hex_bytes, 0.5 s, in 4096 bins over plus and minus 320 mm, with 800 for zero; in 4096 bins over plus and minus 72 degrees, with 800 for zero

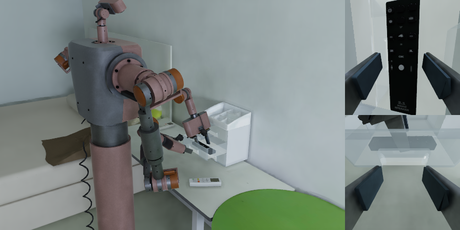R 72 732 1504, 71 51 48, 56 1 -83, 52. L 162 735 1563, 32 94 -10, -81 22 -54, 53. Camera 837, 0 34 94, 100 0 0

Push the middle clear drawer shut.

8008008008008008005478547F563E7FF7FE80058D
